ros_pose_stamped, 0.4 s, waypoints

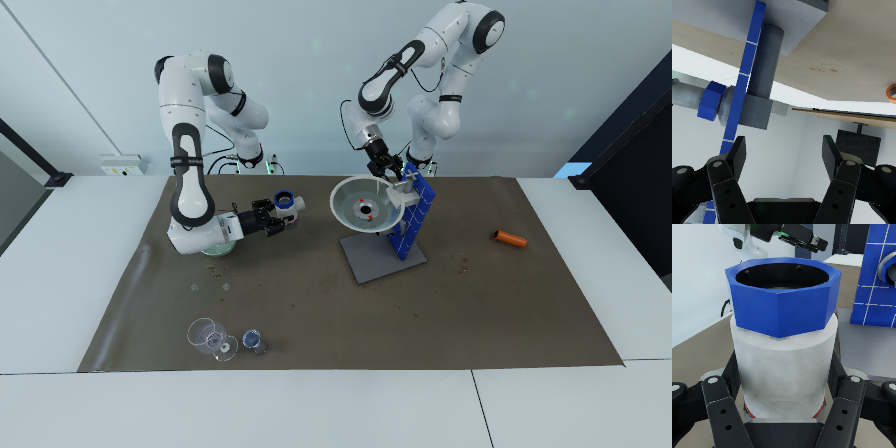R 473 -173 167, -49 85 -17, 87 50 -1, 66. L 355 206 185, 81 45 -38, -55 81 -22, 69. Camera 1044 -33 878, -59 3 -81, 2 100 2
right_pose: {position: {x: 0.4726, y: -0.1728, z: 0.1673}, orientation: {x: -0.387, y: -0.661, z: -0.319, w: 0.558}}
right_gripper: {position: 0.0664}
left_pose: {position: {x: 0.3546, y: 0.2056, z: 0.1854}, orientation: {x: -0.302, y: 0.774, z: 0.074, w: 0.552}}
left_gripper: {position: 0.0687}

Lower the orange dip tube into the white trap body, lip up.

right_pose: {position: {x: 0.4500, y: -0.1487, z: 0.1580}, orientation: {x: -0.397, y: -0.666, z: -0.324, w: 0.542}}
right_gripper: {position: 0.0264}
left_pose: {position: {x: 0.3715, y: 0.2840, z: 0.1716}, orientation: {x: -0.336, y: 0.792, z: 0.096, w: 0.501}}
left_gripper: {position: 0.0684}
